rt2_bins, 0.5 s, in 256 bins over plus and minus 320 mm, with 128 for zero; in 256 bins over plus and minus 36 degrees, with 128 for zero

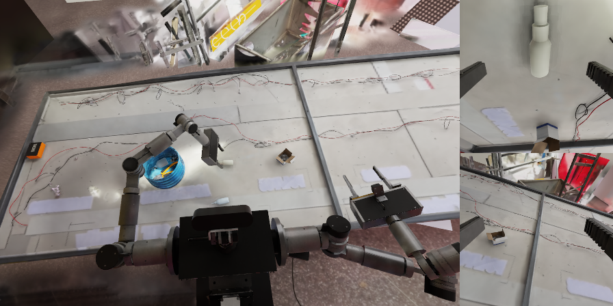R 176 -467 431, 93 3 -35, 13 -96 26, 92. L 453 4 78, -2 -35 -94, 99 -11 1, 92. Camera -94 -22 1174, 46 -2 -89, -8 -100 -2

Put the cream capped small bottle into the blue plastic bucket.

0 128 128 128 128 128 128 0 128 126 126 129 129 130 0
